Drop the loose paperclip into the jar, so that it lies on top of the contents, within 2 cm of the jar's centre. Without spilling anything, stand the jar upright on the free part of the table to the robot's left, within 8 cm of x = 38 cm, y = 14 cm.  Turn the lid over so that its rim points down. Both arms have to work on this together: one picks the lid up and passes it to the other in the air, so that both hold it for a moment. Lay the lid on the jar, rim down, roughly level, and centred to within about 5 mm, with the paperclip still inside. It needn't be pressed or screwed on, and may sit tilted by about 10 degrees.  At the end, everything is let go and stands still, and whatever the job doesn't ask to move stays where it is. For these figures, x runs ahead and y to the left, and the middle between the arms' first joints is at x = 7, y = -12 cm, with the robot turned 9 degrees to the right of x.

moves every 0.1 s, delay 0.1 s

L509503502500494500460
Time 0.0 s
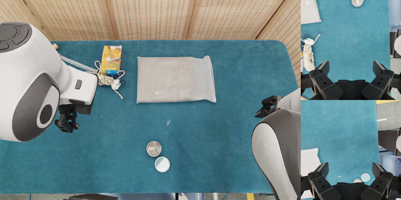C569 R574642277499600502486502401085e559561158 L451646293501600500487500401085e434560176

L519507503500489500460
L532513505500483500460
L543518506499480500460
L543521506499481500466
L544524506498481500475
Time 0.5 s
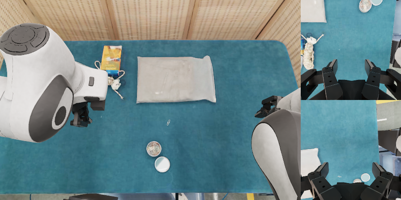C569 R574642277499600502486502401085e559561158 L458647295501600501502501400050e436560178

L545525507498481499483
L547525508498481499492
L549526508498481499500
L550526509498480499500
L550526509498480499500
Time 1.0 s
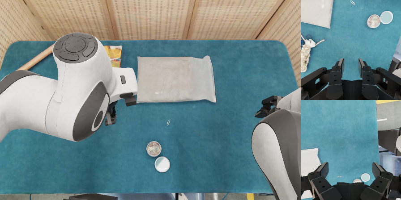C569 R574642277499600502486502401085e559561158 L473655297500600502524502403029e440556186

L550528509497480499500
L549529509497480499500
L549530510497480499500
L536523508497485498500
L535525508497485498500
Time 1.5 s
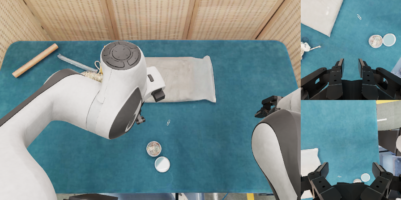C569 R574642277499600502486502401085e559561158 L489663300499600502545503411029e445553198

L535527509498483498500
L540530509498481499500
L542535508498481499500
L542538509498481500500
L540541511498481500500
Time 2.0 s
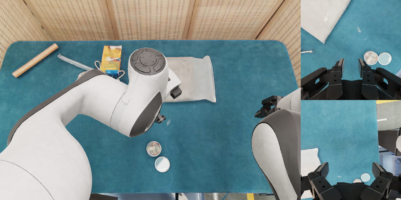C569 R574642277499600502486502401085e559561158 L502672302501600502563501422029e449553210

L528532510498486500500
L526534510497486500500
L525536510498484500500
L528541510499482501500
L529547508498480500500
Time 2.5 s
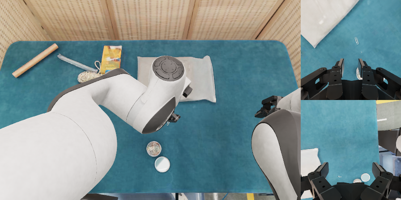C569 R574642277499600502486502401085e559561158 L512683304500600502577501436029e452554226

L528550506498479500500
L525546505498481499500
L519542504498483499500
L514537504498486500500
L510531505499488500500
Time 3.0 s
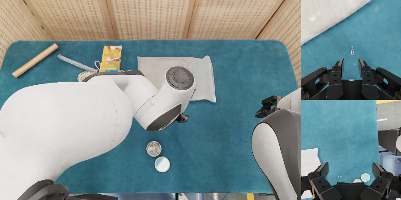C569 R574642277499600502486502401085e559561158 L519697305500600501589501455029e455559242

L508526505499490500500
L506522504500493500500
L505519503500496501500
L504517503
L504516503
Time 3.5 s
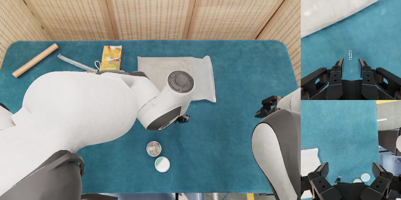C569 R574642277499600502486502401085e559561158 L520704306500600500593500463029e457562249

L503514503
L503514502
L502515502
L502513502
L502511502
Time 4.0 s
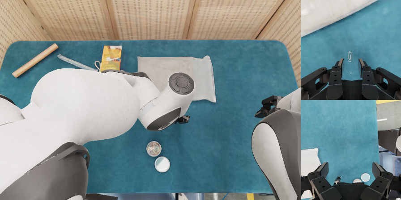C569 R574642277499600502486502401085e559561158 L521707306500600500593500464029e458564251

L502509502
L502507502
L502506502
L502504501
L501503501
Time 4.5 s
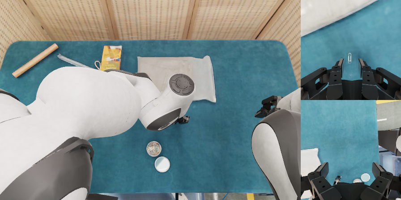C569 R574642277499600502486502401085e559561158 L521709307499600500593501464029e459565253

L501502501
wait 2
L498504499
L496506498
L496506498
L495508497
L495509497500501500500
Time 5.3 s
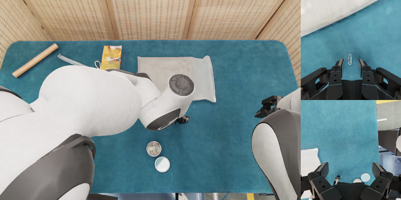C569 R574642277499600502486502401085e559561158 L521710307499600500593501464029e459566254

L496508496
L497509496
L497509496
L497508497
L497509497
